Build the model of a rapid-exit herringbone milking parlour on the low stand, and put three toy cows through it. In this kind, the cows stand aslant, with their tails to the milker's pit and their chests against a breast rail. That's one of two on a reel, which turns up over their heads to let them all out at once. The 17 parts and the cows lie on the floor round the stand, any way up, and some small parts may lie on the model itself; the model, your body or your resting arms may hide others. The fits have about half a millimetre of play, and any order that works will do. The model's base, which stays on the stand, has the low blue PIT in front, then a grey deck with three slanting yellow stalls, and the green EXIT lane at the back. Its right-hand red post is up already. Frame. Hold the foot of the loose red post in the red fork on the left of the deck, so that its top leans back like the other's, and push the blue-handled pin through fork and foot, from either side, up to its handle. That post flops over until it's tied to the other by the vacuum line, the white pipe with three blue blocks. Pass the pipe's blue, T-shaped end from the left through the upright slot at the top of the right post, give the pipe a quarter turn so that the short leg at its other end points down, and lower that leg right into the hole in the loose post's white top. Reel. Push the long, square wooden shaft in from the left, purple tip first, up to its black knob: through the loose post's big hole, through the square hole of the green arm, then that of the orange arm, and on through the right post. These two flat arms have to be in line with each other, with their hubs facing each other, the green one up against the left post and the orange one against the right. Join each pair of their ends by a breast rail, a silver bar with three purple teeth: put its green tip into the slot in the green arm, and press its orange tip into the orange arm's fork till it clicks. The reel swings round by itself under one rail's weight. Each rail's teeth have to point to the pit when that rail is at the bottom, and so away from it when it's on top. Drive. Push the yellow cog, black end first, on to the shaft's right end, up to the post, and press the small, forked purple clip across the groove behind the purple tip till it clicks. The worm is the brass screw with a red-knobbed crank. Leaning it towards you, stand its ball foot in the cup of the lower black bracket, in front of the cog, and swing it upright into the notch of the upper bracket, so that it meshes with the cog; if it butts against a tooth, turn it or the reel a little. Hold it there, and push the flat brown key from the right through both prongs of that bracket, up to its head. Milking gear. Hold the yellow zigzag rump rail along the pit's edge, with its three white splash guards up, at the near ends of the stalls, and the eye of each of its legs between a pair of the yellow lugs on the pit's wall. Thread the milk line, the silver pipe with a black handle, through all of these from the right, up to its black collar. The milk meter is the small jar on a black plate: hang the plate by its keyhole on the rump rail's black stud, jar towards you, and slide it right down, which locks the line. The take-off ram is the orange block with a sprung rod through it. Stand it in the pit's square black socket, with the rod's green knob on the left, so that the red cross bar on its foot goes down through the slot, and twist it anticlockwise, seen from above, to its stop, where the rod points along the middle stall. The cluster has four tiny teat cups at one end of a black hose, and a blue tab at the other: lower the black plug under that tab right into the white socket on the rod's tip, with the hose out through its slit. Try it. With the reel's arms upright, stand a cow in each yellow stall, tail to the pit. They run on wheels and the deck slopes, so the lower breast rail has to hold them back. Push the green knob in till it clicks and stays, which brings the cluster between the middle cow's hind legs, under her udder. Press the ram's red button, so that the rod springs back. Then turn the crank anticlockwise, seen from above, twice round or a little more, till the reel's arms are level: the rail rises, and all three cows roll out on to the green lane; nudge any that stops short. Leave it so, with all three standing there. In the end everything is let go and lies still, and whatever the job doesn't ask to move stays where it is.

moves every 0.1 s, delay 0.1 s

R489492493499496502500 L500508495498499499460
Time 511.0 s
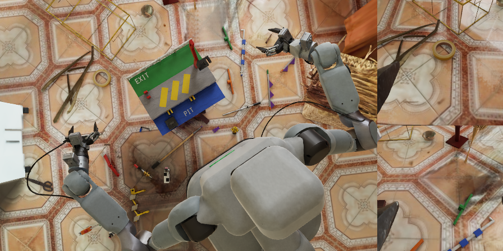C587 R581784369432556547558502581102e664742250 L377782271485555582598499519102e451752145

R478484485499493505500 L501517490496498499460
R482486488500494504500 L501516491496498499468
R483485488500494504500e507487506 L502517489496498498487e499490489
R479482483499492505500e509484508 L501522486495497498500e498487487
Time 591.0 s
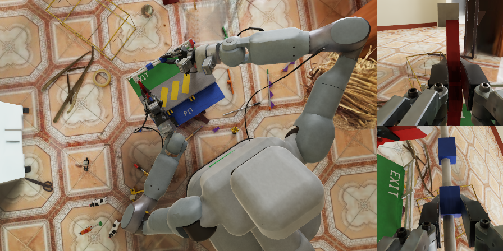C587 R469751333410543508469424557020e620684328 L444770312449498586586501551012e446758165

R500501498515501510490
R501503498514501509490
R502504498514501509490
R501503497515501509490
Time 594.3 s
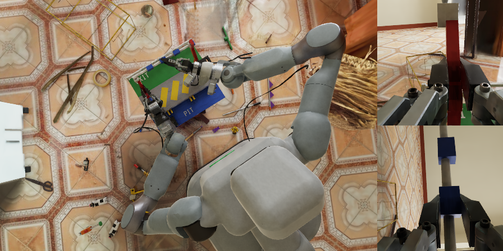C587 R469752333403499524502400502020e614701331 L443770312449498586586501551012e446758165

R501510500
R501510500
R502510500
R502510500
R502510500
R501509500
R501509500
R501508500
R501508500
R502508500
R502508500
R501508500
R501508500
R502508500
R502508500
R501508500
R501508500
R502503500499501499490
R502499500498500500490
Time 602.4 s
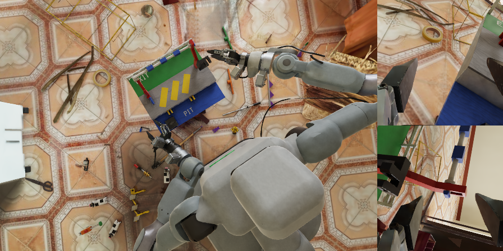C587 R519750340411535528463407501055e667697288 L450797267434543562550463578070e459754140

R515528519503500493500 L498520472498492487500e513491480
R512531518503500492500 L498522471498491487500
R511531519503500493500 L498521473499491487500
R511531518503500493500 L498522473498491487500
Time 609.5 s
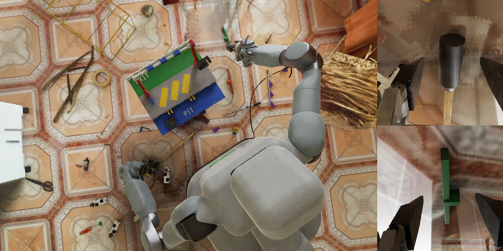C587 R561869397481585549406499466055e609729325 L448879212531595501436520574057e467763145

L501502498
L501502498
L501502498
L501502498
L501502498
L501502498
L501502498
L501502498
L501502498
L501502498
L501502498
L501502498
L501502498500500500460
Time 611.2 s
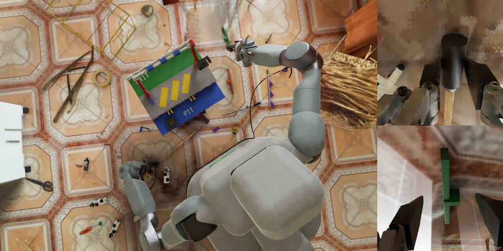C587 R561869397481585549406499466055e609730325 L449879212531595501436521574023e466763145

L500500499500500500478
L500500499500500500478
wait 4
R499507505500500499486
R498512509499499498486
R498510506499499499490
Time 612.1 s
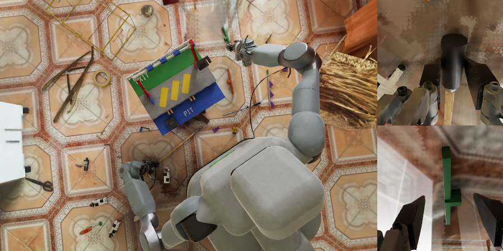C587 R560871398481585549406499466048e607731325 L449879212531595501436521574023e466762145

R502508507
R501509505500500499500
R499509504
R499508504499500499500
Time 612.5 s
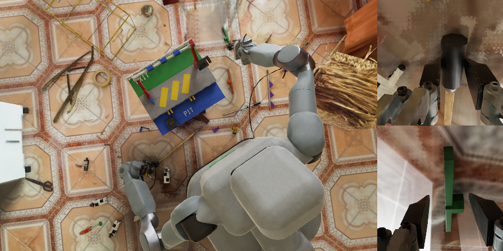C587 R560874401482586548406500465042e603734324 L449879212531595501436521574023e466762145

R501506503
R500505503
R500507503
R499508502
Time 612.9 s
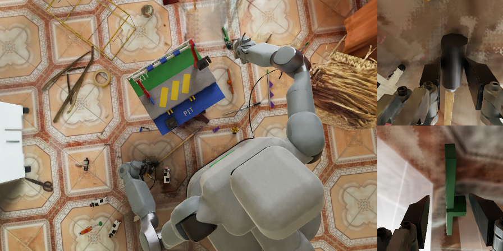C587 R560876402483586548406501465042e600737323 L449879212531595501436521574023e466762145

R500505501
R500502500
hold
R500502499
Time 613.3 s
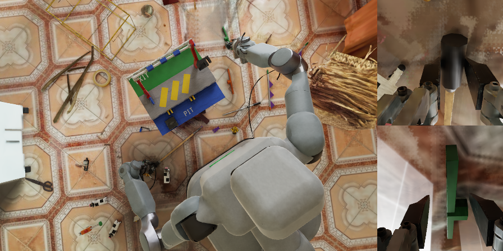C587 R559877403483586548406501465042e599739323 L449879212531595501436521574023e466762145

hold
R500502498
R499501498
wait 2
R500500500500500500460
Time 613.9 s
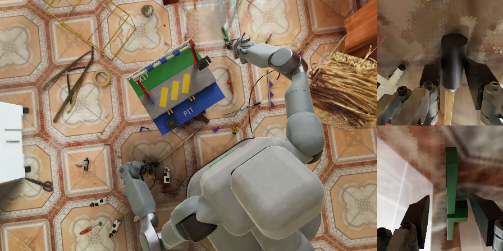C587 R559877403483586548406501465042e599739323 L449879212531595501436521574023e466762145

R500500500500500500460
R500500500500500500470
R500500500500500500490
R500500500500500500493
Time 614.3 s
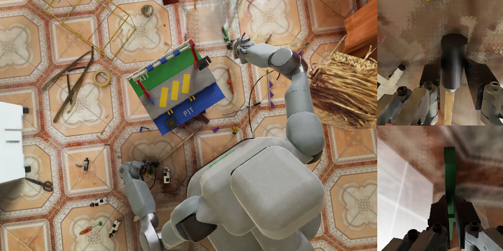C587 R559877403483586548406501465008e599739323 L449879212531595501436521574023e466762145

R500500500500500500493
R500500500500500500493
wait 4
L500489500
L500478500
L500471504
L501471505
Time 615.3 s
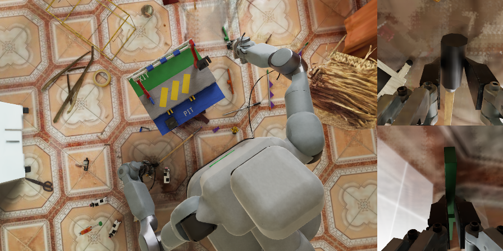C587 R559877403483586548406501465008e599739323 L448874211531595500436521574023e465760142

L502482504
L502493503
L503498502
L501499502
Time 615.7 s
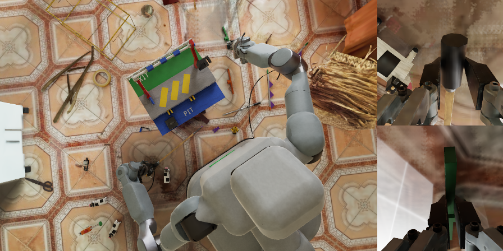C587 R559877403483586548406501465008e599739323 L448868212531595500436521574023e464758140

L501498503
L501498503
L501499503
L500499502
hold
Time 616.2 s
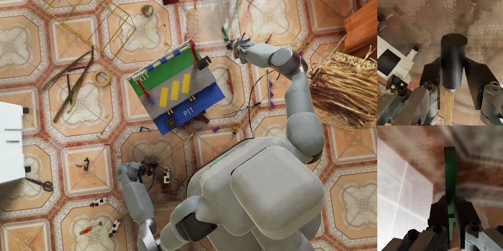C587 R559877403483586548406501465008e599738323 L449868212531595500436521574023e464758140

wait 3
R500489500
R500477500
R500469503
R498470502
R497483500
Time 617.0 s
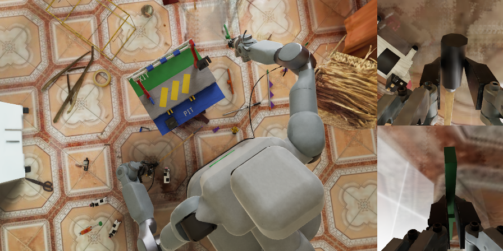C587 R560869403483586548406501466008e604731325 L449868212531595500436521574023e464758140

R498494499
hold
R502499502
R502498503
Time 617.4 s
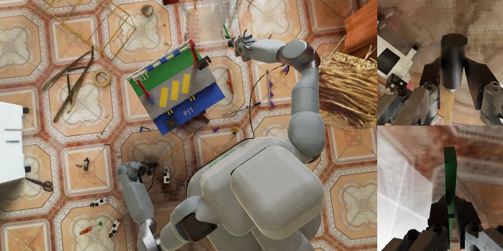C587 R559866402482586547406500465008e606728326 L449868212531595500436521574023e464758140

R502498503
R502499502
hold
hold
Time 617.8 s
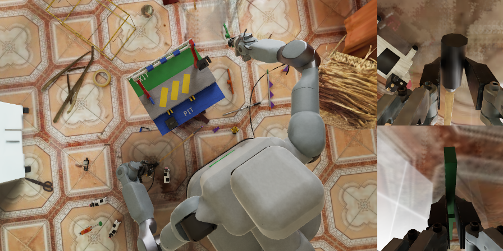C587 R559866403483586548406500465008e606728326 L449868212531595500436521574023e465757139

hold
L494489488505501503490
L487478476510501506490
L480470462511502509490
L479466461513502510490e536462451
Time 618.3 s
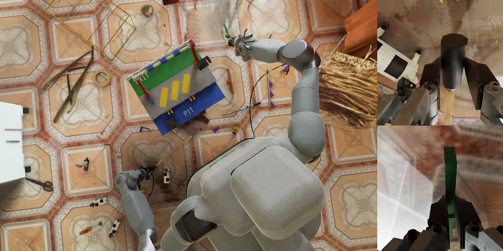C587 R559866403483586548406501465008e606728326 L445862207526596511436509576023e468750130

L477464462514502511490e547469458
L476464465514500511490
L473463470514500511490
L471464474514501510490
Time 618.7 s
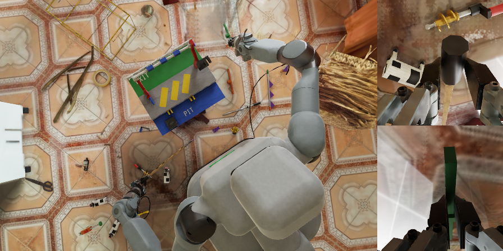C587 R559866403483586548406501465008e606728326 L435847194511594531439482577023e483737114

L468464480514501510490e530488489
L465465484514500510490e524491493
L461465494514499510490
L458466501514499509490
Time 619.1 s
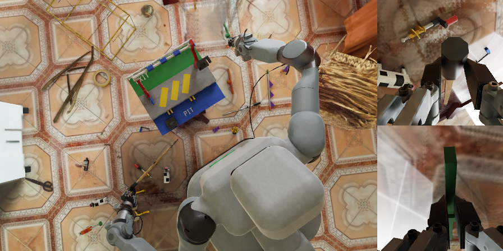C587 R559866403483586548406501465008e606728326 L422832189499586552445456571022e493731109

L458468512514500509490e486493499
L457470518513500508490e478492500
L461471522512501508490
L461471524512499508490
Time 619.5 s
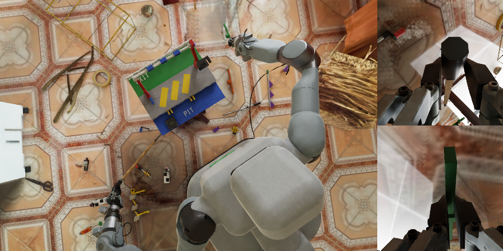C587 R559866403483586548406501465008e606728326 L405818196489572569452435560022e488728109

L468472526512500508490
L470471529513500508490e470482502
L474472531513500508490e475491505
L476472533513500508490
